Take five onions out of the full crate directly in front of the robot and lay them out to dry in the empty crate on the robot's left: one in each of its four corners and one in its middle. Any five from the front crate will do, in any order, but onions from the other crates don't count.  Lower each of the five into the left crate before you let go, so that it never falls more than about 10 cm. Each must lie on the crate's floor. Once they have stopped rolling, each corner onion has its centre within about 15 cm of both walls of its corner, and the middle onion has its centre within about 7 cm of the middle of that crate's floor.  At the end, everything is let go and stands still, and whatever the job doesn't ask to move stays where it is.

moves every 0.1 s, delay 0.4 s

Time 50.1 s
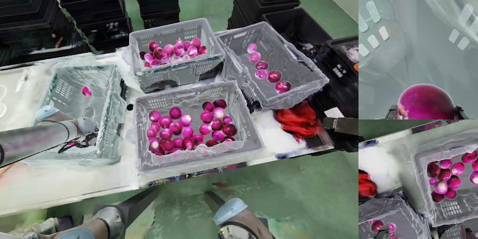C568 R590571276500588547400497507088 L372696287526593475431499428071

hold
hold
L497490503
L495481505
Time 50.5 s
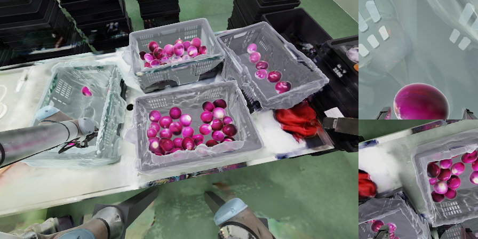C568 R590571276500588547400497507088 L372696287526593475431499428087

L489459511
L484440516
L484418523
L486402527
L498391531501502500500
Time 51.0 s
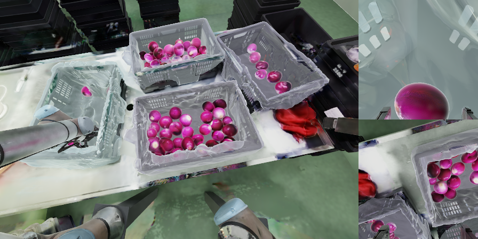C568 R590571276500588547400497507088 L371694288526593474431499428087

L511386533501505499500
L533391533503511498500
L553397533504516497500
L575412530506523495500
